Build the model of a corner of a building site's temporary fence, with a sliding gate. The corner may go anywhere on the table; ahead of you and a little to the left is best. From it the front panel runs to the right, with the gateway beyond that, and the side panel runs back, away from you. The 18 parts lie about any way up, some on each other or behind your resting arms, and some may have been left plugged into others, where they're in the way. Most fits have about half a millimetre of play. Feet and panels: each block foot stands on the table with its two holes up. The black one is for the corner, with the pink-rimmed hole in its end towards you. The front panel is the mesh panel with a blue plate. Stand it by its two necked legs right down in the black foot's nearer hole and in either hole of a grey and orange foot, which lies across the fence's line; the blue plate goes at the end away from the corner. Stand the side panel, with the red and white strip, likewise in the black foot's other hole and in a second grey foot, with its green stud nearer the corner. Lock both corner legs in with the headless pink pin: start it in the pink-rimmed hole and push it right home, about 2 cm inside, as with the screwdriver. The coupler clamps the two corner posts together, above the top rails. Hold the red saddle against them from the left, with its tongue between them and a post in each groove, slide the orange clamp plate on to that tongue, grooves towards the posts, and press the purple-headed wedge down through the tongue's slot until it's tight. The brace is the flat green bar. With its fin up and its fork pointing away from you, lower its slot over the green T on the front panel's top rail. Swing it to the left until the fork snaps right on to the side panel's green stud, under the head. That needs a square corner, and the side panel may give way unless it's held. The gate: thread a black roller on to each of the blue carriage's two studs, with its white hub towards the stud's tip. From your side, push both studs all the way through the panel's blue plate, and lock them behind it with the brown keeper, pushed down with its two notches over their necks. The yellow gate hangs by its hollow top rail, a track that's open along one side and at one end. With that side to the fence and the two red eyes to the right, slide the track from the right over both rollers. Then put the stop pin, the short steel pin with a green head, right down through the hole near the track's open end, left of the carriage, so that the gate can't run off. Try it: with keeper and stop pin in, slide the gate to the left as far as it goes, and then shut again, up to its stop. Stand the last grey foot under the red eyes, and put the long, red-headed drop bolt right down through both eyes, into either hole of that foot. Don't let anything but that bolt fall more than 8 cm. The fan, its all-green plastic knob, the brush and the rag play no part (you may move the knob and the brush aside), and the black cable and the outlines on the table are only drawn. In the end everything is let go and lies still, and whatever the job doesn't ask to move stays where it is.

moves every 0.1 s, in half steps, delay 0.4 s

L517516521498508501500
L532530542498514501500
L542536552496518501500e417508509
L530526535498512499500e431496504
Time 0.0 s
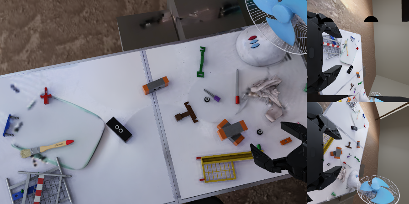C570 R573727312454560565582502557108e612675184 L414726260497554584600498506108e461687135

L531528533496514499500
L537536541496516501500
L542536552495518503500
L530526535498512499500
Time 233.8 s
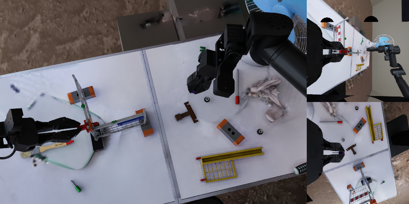C570 R528747351474596487404476514012e599672304 L441738317582551527531499405013e396686220

R439474471477518515490
R456482480485512509490
R453484481485512510490
R439482480477518515490
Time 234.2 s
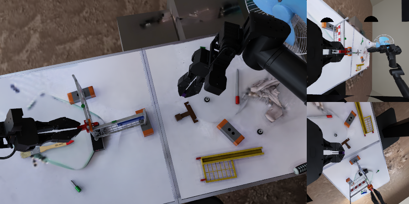C570 R519741346465591479408471527012e599674303 L441738317582551527531499405013e396686220

R451488483483514510490
R451488483483514510490
R437480481477518515490
R451486483482512512490
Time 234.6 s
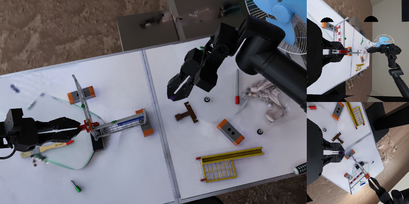C570 R509737341456585471414469541012e598676302 L441738317582551527531499405013e396686220

R451488481483514510490
R439482480478520513490
R451486481483512510490
R453486483482512512490e487528488
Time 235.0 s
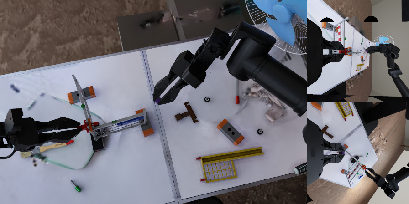C570 R498735337446576465422469554012e596679302 L441738317582551527531499405013e396686220

R439482482477520515490e486534484
R451486481482514512490
R454486479480514511490
R441480482476520514490
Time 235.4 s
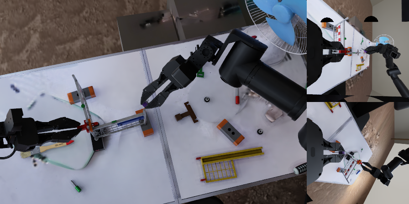C570 R489732334437567461430472565012e594682301 L441738317582551527531499405013e396686220

R451488481483512510490
R451488481483512510490
R439480482478520513490
R454486479483514510490
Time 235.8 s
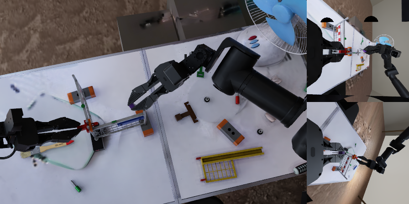C570 R478729330427555461441477577012e592687298 L441738317582551527531499405013e396686220

R458488480483512510490
R454486488480514511490
R451486481482512512490
R473490491490508506490e488522484
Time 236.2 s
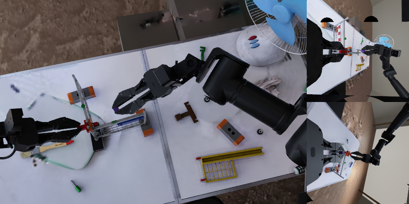C570 R467727326419544462451484586012e589692296 L441738317582551527531499405013e396686220

R479492492493508504490e490520485
R474490495490508506490
R475492491490506506490
R480492497492506506490
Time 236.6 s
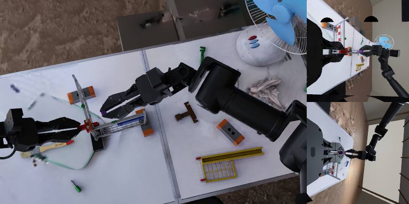C570 R459725323413535465460491591012e587696293 L441738317582551527531499405013e396686220

R486494498495506505490
R486494498495506503490
R488494499495504503490
R488492497495504503490
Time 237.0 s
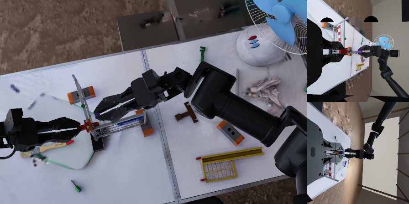C570 R455724322410530467464496593012e585699291 L441738317582551527531499405013e396686220

R488494499495504503490
R490494499
R494496500
R497500503
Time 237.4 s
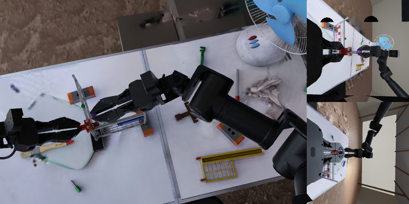C570 R453723321409527468467498594012e584700290 L441738317582551527531499405013e396686220

R499500504
R499500504
R499500504
R499500504
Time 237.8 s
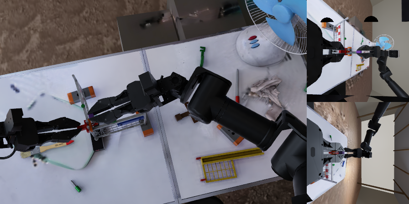C570 R451722320408525469468499595012e583701289 L441738317582551527531499405013e396686220

R499500504
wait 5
R499502498499500502490
R497504495499500504490
R496506491500498506490
R498506493
R499504496
hold
hold
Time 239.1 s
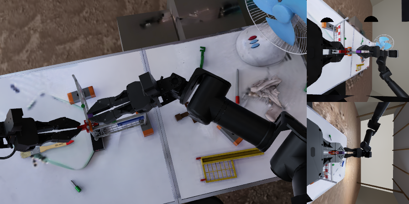C570 R451723320408523469468499595012e583701289 L441738317582551527531499405013e396686220

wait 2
R499502496497500495507
R499504496496502493500
R501502498
R502502501
R500506500
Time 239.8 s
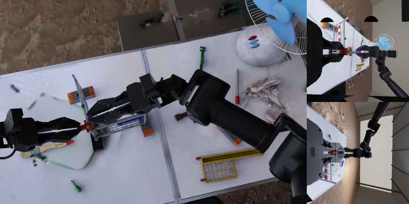C570 R450723319408523469468499595012e582702288 L441738317582551527531499405013e396686220

R499508502
R499510502
R500508500
R500508500
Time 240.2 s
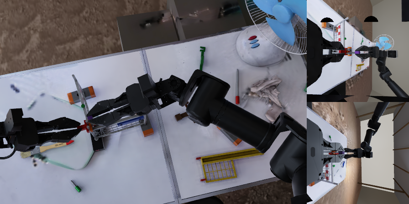C570 R450724319408524469469501595012e583702288 L441738317582551527531499405013e396686220

R500510500
R500510500
R502512501
R501510498
